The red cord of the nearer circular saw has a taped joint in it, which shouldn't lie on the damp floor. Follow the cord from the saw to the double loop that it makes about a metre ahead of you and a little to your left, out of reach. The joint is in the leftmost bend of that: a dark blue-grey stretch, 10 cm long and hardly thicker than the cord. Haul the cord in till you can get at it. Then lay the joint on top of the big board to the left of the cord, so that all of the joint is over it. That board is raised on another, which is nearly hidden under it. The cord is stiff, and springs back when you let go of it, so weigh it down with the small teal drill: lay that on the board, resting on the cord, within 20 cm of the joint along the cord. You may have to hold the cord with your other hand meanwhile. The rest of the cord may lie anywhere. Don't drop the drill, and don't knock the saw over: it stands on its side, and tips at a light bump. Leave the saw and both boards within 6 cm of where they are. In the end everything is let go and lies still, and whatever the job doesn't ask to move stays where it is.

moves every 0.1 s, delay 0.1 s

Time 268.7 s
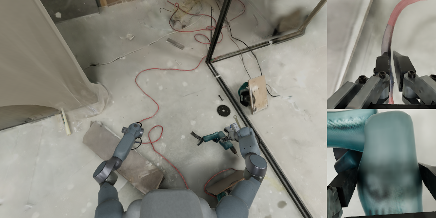C564 R615866361475595518589515543075e610740280 L435870357483599504524500597008e421761275

R500490503 L500490500501501499493
R499480506 L500479500
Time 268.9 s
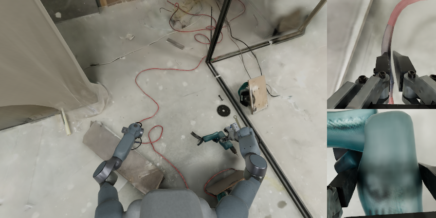C564 R615866361475595518589515543075e610739279 L435869357484599504525500597008e420760275

R496471509 L500470497502502497493
R492469509 L504466495503504495493
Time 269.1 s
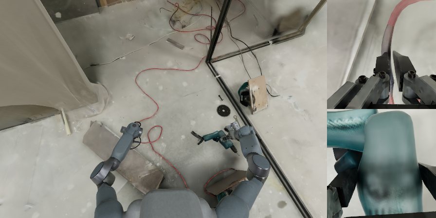C564 R615861363476595518589515543075e613737278 L435864357485599505525499597008e416760273

R479470505500501500490 L501468486504505495493
R469472502 L503470479504506494493
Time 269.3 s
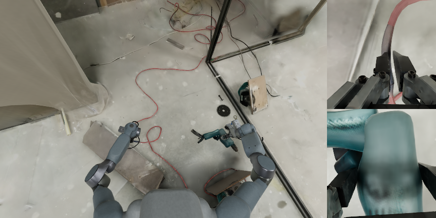C564 R614856364477596518590514542075e617733276 L434858355488599507527496596008e410759269

R455479494501501501490 L503478468504506493493
R447485490501503502490 L502484464505506492493
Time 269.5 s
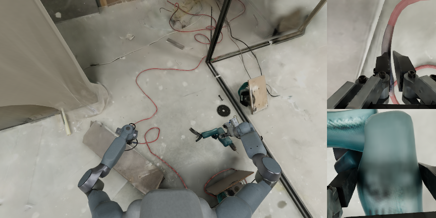C564 R608851364478596518591513540075e621731273 L434852350493599510530492595008e402758262

R443490483500502502490 L502492459505506493493
R445492481499501500490 L501496458504506493493
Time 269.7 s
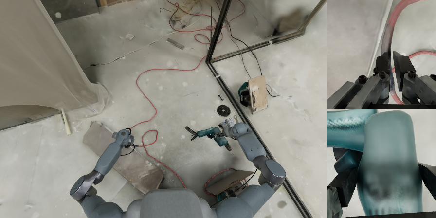C564 R598848363477595520592514537075e623729271 L433850343499599514533487593008e395757253

R449491482499502499490e505480506 L503498457504507493493e471483457
R450491483500503500490 L500498457504506494493
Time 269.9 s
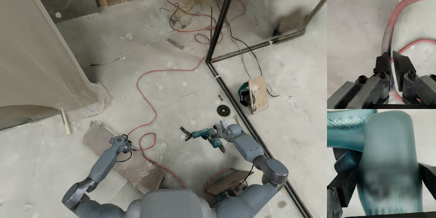C564 R587846360477595520593515534075e625725271 L433849335505598517536482592008e388754244

R449492483500504500490 L501498456503506494493
R447494482500505500490e497502503 L502499456503506493493
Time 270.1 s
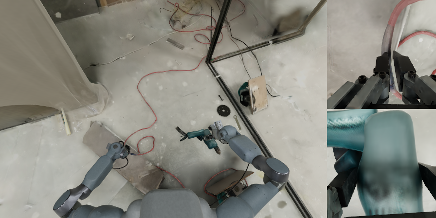C564 R578845357479595521594514531076e625724272 L433848327510598520539478590008e382750236

R443495482500505501490 L500499456504506493493
R440495481500506501490 L499499455503506493493
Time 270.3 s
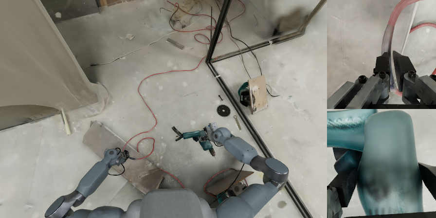C564 R569844354480596522596514526076e624724272 L432848319516596522541473587008e377744229

R440496481500508501490 L500502454503506494493e484470468
R440496481500508501490 L500505456503505494493e488471472
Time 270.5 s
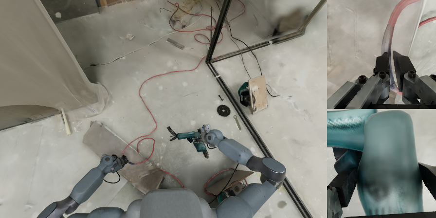C564 R558843351482596523597514519076e623727274 L432847311522595524543468585008e373737223

R439497481500509501490e481515514 L501517464501504495493
R440498481501510501490e477517515 L499525474500502498493
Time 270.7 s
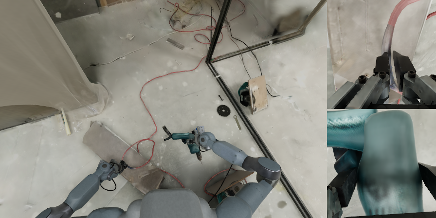C564 R547843349484596524598514512076e619730276 L432849304526593526544465582008e371733218

R441499480501509501490 L499531485
R442499478500509501490 L500535488
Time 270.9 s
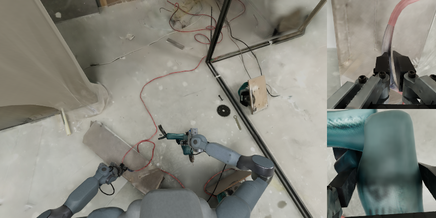C564 R536843346486595526599514504076e615734279 L431853301528592526545463582008e371733216

R442499479500510501490 L500530493
R443498482500510501490 L499524495
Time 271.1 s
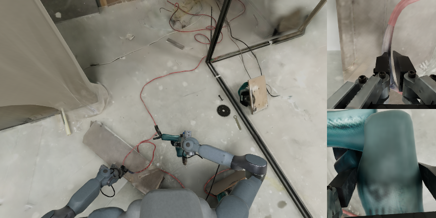C564 R525843342488595527599514496076e609739282 L431860299528592526545464582008e373736216

R455498485500507501490e470528501 L499519497
R467498489500504501490e477523498 L500518496
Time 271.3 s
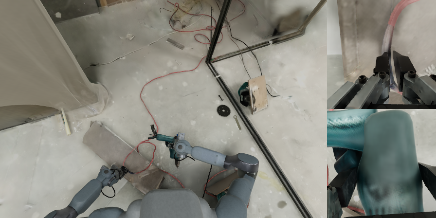C564 R515843339489595528598514489076e602744283 L431863299528592526545464582008e375739216

R485499495 L500512497
R493499499 L500506497
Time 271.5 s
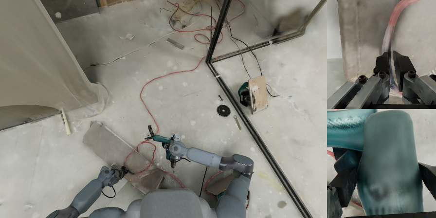C564 R510843337490596528598514486076e598747283 L431866299528593526544464582008e376741216

R498498501 L500502498
R498498501 L501502498
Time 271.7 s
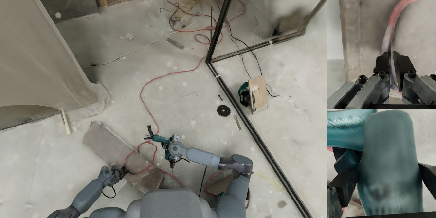C564 R509843337490596528598515486076e598748283 L431867298528593526544464582008e376741216

R498498500 L501502498
R498498500 L501501498
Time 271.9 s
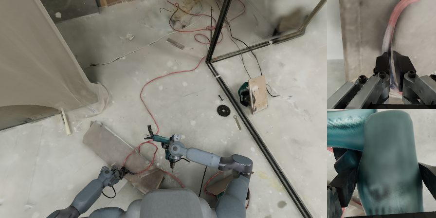C564 R509843337490596528598514486076e598748283 L431867298528593526545464582008e376741216

R497498500
R498499500
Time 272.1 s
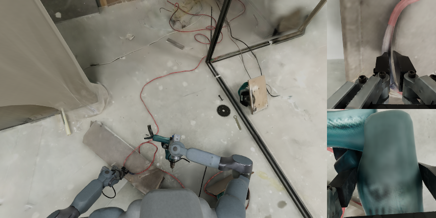C564 R509843338490595528598515486076e598748283 L431867298528593526545464582008e376741216

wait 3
R491501492
R483502485500501500490
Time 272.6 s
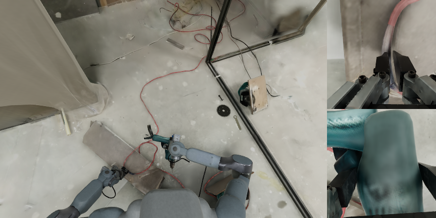C564 R509843338490595529598514486076e597748283 L431867298528593525545464582008e376741216

R470503473
R464504467499501500490
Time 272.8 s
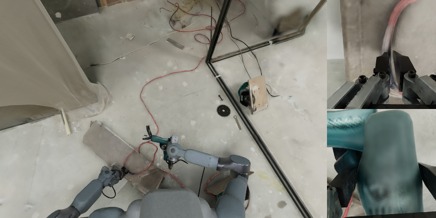C564 R504843335490595529598514485076e595750283 L431867298528593525545464582008e376741216

R461505464
R461505464500501500490
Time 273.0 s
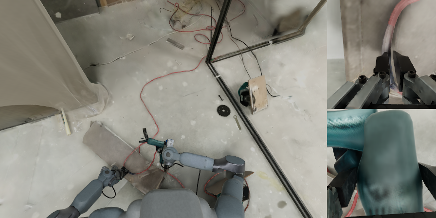C564 R497843329491595529598514483076e589753283 L431867298528593525545464582008e376741216

R463505464
R463506463
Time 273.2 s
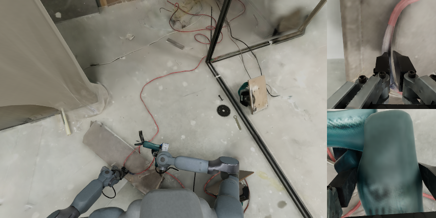C564 R489844322491595529597515482076e583757283 L431867298528593525545464582008e376741216

R463506464499501500490
R464507465
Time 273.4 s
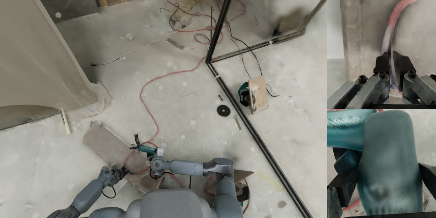C564 R481844316491595529597515482076e577760283 L431867298528593525545464582008e376741216

R464507465499501500490
R465508465
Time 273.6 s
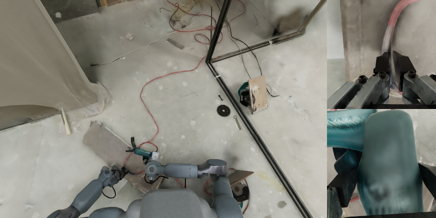C564 R473845310491595529597515480076e569763281 L431867298528593525545464582008e376741216

R476516475500501499490
R485523483
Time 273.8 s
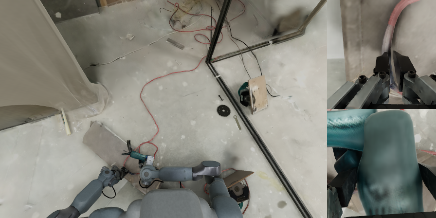C564 R466846304491595529597516480076e563765280 L431867298528593525545464582008e376741216

R497529492
R500530496
